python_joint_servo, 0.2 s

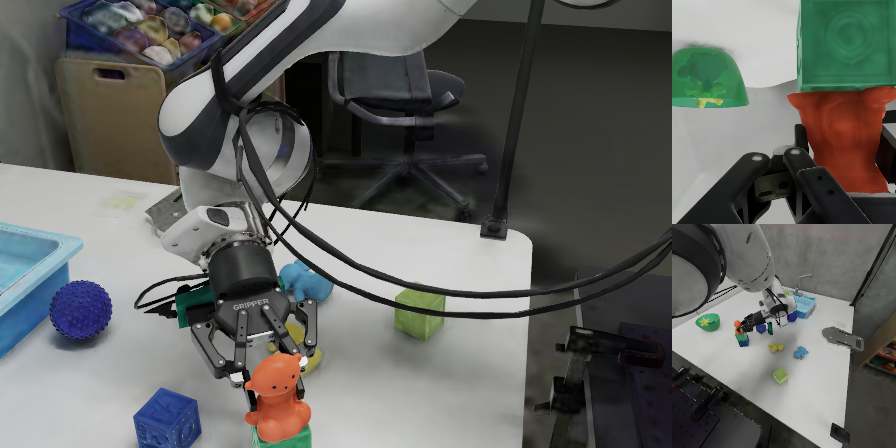R joints -33 63 25 -84 19 92 -141, 518 58 142, -50 77 -41, -84 -54 2, 46. Camera 333 551 644, 21 -84 -50, -97 -24 0
arm.servo_j([-0.577, 1.102, 0.436, -1.459, 0.335, 1.613, -2.465])
arm.gripper.move(0.046)

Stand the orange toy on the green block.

arm.servo_j([-0.580, 1.099, 0.435, -1.465, 0.340, 1.619, -2.465])
arm.gripper.move(0.078)
